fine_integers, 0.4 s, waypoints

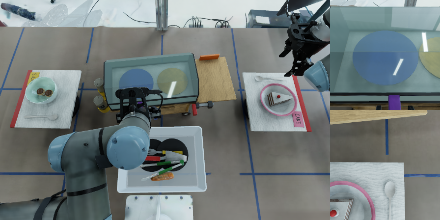R 573 -499 212, 0 6 -100, 100 -4 0, 87. L 404 53 219, 57 5 -82, 9 -100 0, 40. Camera 177 -26 811, 35 -1 -94, -2 -100 0
57336,-49949,21247,-22294,-21464,-652,8694,40386,5348,21882,-29705,-1276,-9382,4019

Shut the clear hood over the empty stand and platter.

57337,-49946,21249,-22289,-21470,-671,8760,38798,5161,24453,-29716,-1276,-9394,3959
